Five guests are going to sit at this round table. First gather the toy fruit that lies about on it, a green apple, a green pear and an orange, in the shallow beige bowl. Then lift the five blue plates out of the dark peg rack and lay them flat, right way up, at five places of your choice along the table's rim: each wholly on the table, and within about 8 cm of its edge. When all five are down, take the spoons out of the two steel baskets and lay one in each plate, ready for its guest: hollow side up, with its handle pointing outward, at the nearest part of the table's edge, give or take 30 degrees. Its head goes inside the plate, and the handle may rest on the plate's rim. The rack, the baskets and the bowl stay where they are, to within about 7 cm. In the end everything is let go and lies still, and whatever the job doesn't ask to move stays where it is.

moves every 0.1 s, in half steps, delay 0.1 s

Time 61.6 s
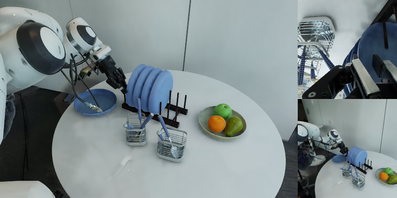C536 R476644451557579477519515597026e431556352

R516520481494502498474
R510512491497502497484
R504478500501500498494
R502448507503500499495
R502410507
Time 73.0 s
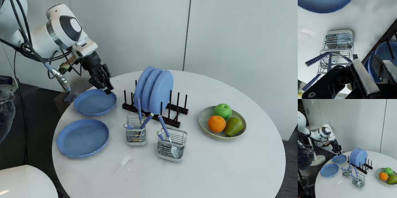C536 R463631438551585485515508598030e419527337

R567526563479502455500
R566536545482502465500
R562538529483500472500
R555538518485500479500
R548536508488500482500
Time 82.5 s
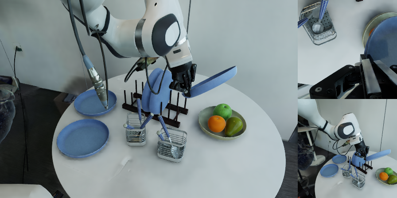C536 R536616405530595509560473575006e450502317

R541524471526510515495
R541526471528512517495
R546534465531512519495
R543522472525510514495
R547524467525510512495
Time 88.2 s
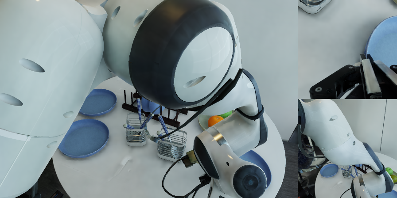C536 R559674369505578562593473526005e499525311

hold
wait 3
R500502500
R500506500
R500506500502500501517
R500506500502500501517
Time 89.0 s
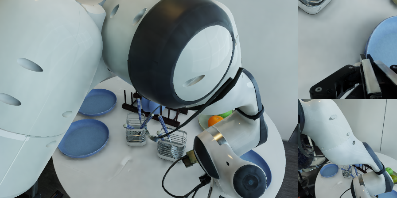C536 R559673369505578562593473526006e499524311

R500486485502500501516
R499466470502500501506
R488434470493494495508
R475406477487488490508
R462404502475480486505
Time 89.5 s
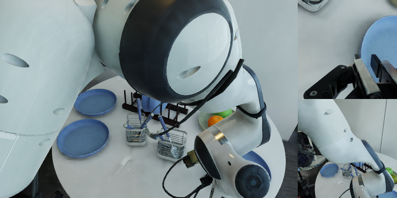C536 R559667365506580560592471528031e495520310

R453412527467474480500
R446430545461472478500
R446446554459470478500
R450458556458470477500
R456464551458472477500
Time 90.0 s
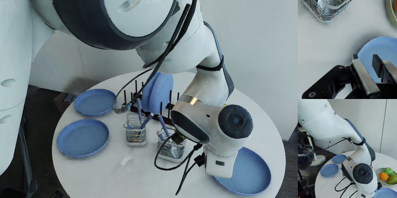C536 R552653373509589544582468547030e482510312

R461466549459472478500
R461468549460472476500
R462468547460472476500
R461468549458472475500
R460472551458472477500
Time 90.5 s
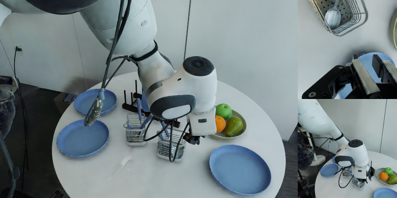C536 R543644386519596522565471570030e463507320

R465474551456472476500
R470478553455472473500
R479480558453472471500
R483478564452470468500
R486476568450470468500
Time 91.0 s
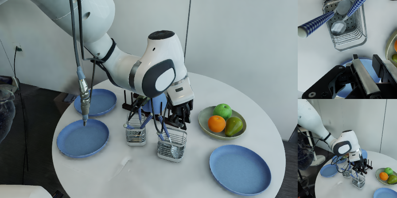C536 R532638395529596503549482585030e445509326

R487474570451470466500
R488472573451470466500
R487472572452470464500
R484472573452470464500
R482472572450468463500
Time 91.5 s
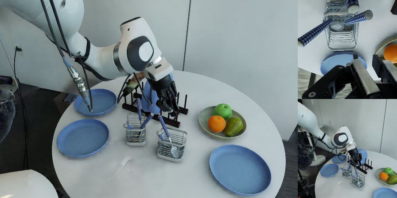C536 R524632406544589487531499595030e431517333

R479470574450468463500
R479470575450468463500
R476472577450468463500
R474474578450466463500
R470476576450466463500e468592543
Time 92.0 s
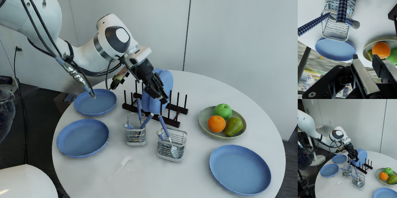C536 R515627417562575475516519597030e421527338

R465478577447466464500e473594541
R461482577447466466500
R458486578449466467500
R458488580449466467500
R454492579449466467500
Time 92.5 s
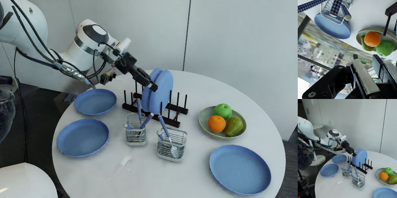C536 R506622428578555472504541591030e415539342

R449496579447466466500
R448502578447468466500
R446506577449468467500
R463512561458476475500
R467516556462478476500
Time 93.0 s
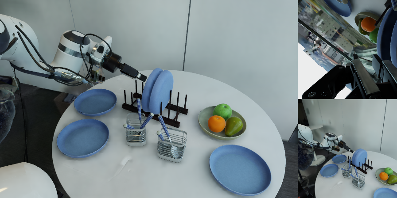C536 R497619439590537475497560580030e411551345

R471516551463480479500
R472516549465480480500
R479518541470484484500
R490524537474488485500
R500528532475490486500
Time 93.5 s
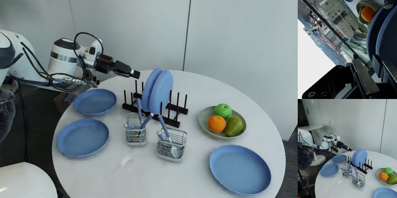C536 R490619446595524481496572569030e411561347

R507530531477490487500
R510532530478490489500
R506534528480492490500
R504532527480492490500
R502532527480492490500
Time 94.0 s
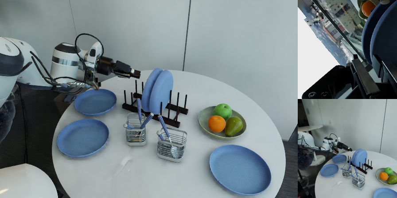C536 R491621449597520483496576565030e413566348

R502530522482492491500
R500528515484494492500
R500526511485496494500
R499522508487496495500
R500522506487498495500
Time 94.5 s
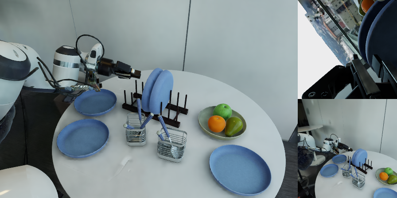C536 R492622451597517484496577563030e415570349

R500522504487498495500
R500522506491498496500
R496518509494496498500
R494508509
R491498505
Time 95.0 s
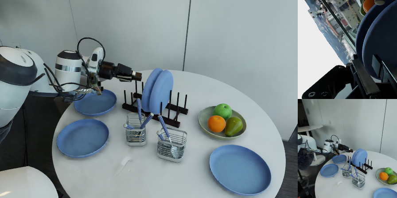C536 R493625452598513485498581559030e417573349

R493494502
R496494500
hold
R501498496
R502500494
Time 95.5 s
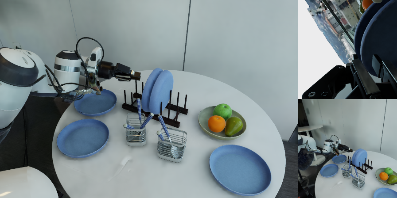C536 R492625453598513485498581559030e417574350

R501500496
R501500496
R501500496
R501500496
R500502496
R500502496
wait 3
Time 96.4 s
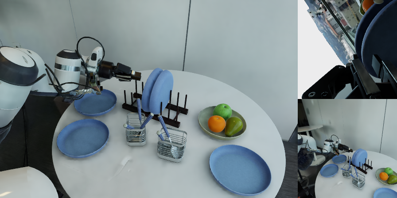C536 R492625452598514484498581559030e417573350

hold
hold
hold
hold
hold
